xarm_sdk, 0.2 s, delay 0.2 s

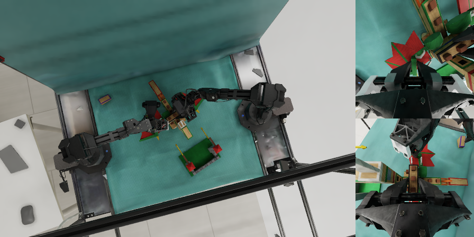R 86 -22 143, -24 64 -73, 94 35 0, 31. L 58 89 112, 5 -14 -99, -25 -96 12, 15. Camera -94 22 1495, 12 -4 -99, -24 -97 1
right.set_servo_cartesian([86.4, -22.0, 143.2, -179.9, -43.3, 110.4])
right.set_gripper_position(397)
left.set_servo_cartesian([57.7, 89.3, 111.9, 173.1, -4.6, -14.2])
left.set_gripper_position(193)

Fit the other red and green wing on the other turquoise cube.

right.set_servo_cartesian([86.3, -22.0, 143.2, -179.9, -43.3, 110.4])
right.set_gripper_position(0)
left.set_servo_cartesian([57.4, 87.1, 94.9, 160.7, -13.4, -13.1])
left.set_gripper_position(0)
